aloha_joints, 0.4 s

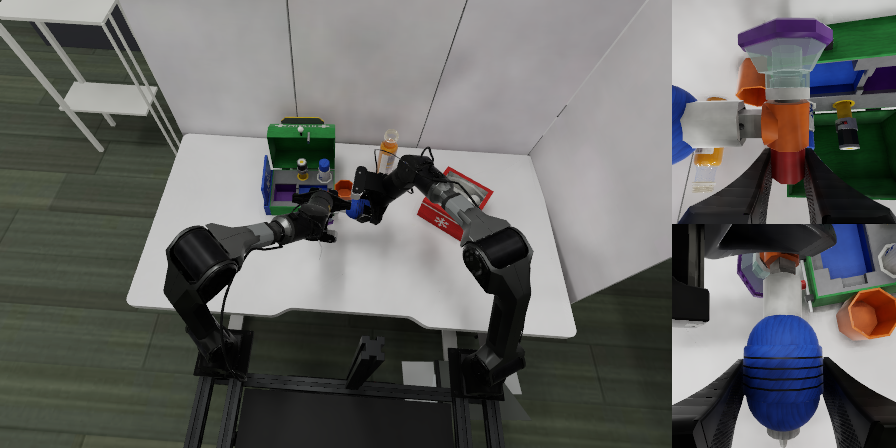R joints 29 118 -94 25 59 -65, 364 -6 136, 1 45 -89, 100 -8 -3, 56. L joints -43 98 -57 75 30 81, 389 96 154, 76 -5 -65, 6 100 -1, 22. Camera -136 40 961, 48 2 -88, 8 -100 2
[-0.744, 1.716, -0.992, 1.310, 0.532, 1.412, 0.22, 0.507, 2.068, -1.648, 0.436, 1.036, -1.142, 0.56]

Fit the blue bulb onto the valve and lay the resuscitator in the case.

[-0.802, 1.747, -1.045, 1.261, 0.564, 1.427, 0.00, 0.510, 2.067, -1.641, 0.446, 1.030, -1.150, 0.15]
